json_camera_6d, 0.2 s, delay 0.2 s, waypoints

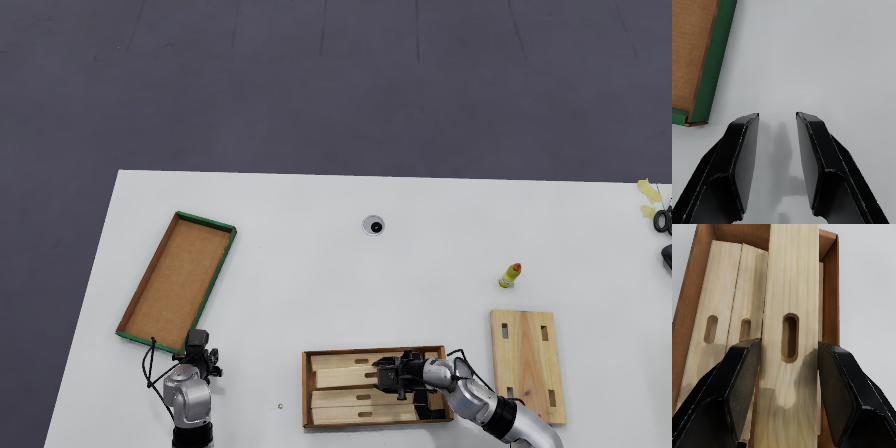R 82 299 1006, -67 22 71, -6 -97 24, 34. L -268 268 1066, 4 -11 99, 100 5 -4, 24. Camera 1137, -2 -45 -89
{"right": {"position": [0.082, 0.299, 1.006], "rotation": [-0.743, -0.116, -0.659, -0.061, -0.969, 0.239], "gripper": 0.034}, "left": {"position": [-0.268, 0.268, 1.066], "rotation": [0.041, -0.993, -0.112, 0.998, 0.045, -0.038], "gripper": 0.024}}

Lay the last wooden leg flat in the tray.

{"right": {"position": [0.071, 0.295, 1.015], "rotation": [-0.769, -0.116, -0.628, -0.038, -0.973, 0.227], "gripper": 0.000}, "left": {"position": [-0.268, 0.268, 1.066], "rotation": [0.037, -0.993, -0.112, 0.998, 0.043, -0.047], "gripper": 0.024}}
